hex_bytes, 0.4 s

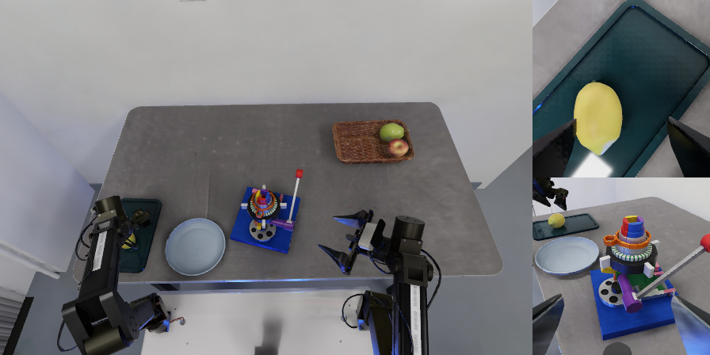R 146 741 296, -82 32 47, 49 0 87, 83. L -464 885 375, -32 86 39, 79 1 62, 70. Camera 986, -2 85 53, 100 3 0

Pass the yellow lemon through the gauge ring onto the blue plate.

80080080080080080002E76C7348288257EB79428F
